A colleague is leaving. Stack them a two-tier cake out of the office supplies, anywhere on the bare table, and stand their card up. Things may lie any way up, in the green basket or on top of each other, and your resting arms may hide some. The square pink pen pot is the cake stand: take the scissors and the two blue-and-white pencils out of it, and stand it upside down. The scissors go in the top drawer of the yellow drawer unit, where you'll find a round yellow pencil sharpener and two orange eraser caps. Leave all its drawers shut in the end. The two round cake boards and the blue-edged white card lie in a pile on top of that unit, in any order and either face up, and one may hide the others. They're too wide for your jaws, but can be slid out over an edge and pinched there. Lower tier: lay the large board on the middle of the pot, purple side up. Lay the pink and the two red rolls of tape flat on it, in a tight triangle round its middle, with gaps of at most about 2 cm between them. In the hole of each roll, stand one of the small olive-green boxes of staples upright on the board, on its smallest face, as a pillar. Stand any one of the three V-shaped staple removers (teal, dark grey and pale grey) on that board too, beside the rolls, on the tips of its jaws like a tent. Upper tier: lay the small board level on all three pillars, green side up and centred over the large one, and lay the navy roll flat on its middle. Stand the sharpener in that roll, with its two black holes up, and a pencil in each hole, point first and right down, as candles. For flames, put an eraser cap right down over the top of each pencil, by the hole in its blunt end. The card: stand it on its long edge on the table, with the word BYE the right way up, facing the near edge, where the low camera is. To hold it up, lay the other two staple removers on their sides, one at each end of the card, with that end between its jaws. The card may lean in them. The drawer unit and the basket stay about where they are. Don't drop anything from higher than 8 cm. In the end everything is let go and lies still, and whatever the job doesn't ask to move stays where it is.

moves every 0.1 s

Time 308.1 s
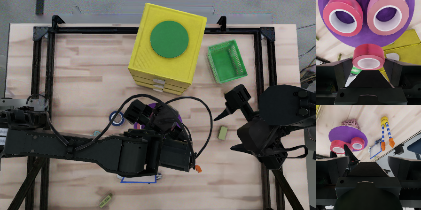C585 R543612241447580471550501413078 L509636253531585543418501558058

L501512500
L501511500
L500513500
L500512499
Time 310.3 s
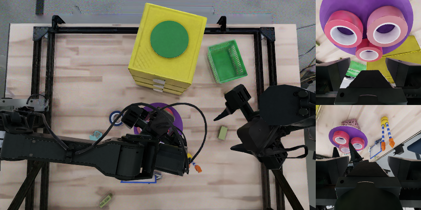C585 R543612241447580471550501413078 L506639249531585542418502558072

L497491498
L499490499500500500507
L500487500500500500507
L500488500500500500505
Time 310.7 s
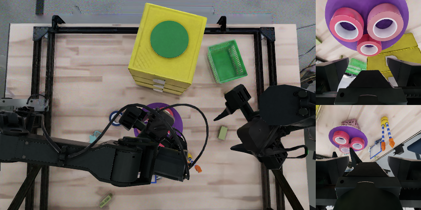C585 R543612241447580471550501413078 L506634249532585542419502558078

L500495500
hold
hold
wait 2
L495500494
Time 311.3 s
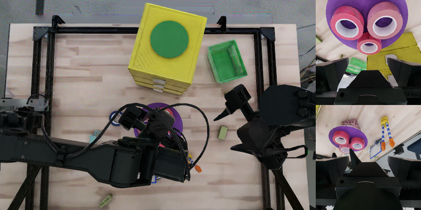C585 R543612241447580471550501413078 L506634249531585542418501558078

L482498479500499499500
L465496462499499497500
L448496453498498497500
L438498452498498496500
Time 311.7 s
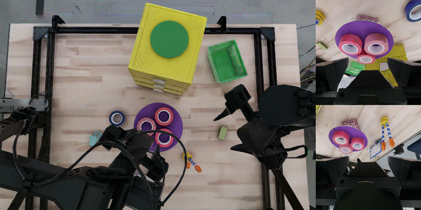C585 R543612241447580471550501413078 L490632234534584542417505556078

L434500460499497495500
L438502470499498495500
L450503482499498496500
L469502491
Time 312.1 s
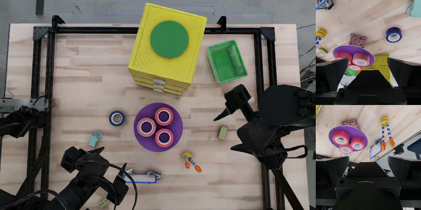C585 R543612241447580471550501413078 L468632222538582542416511554078

L487501497
L497500500
hold
hold
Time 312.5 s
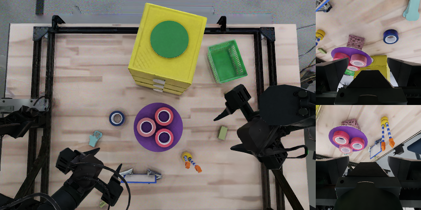C585 R543612241447580471550501413078 L466632222538582542416511553078

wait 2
L497505498
L491520494502498501500
L481538489505496503500
L471553489508495503500
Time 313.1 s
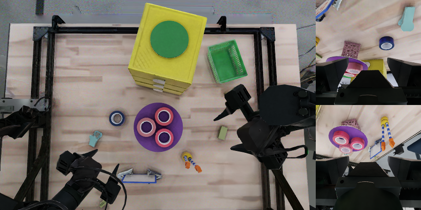C585 R543612241447580471550501413078 L461642219535581547414507551078

L462559493510495501500
L457559500512495499500
L457552507512496497500
L461542513511497496500
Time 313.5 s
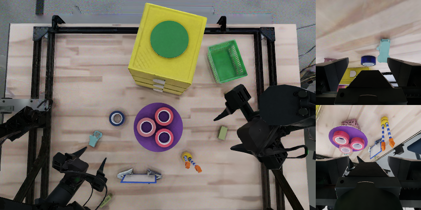C585 R543612241447580471550501413078 L444664220533572562411501547078

L470530515509498496500
L481516511506499497500
L493507505
L499501501
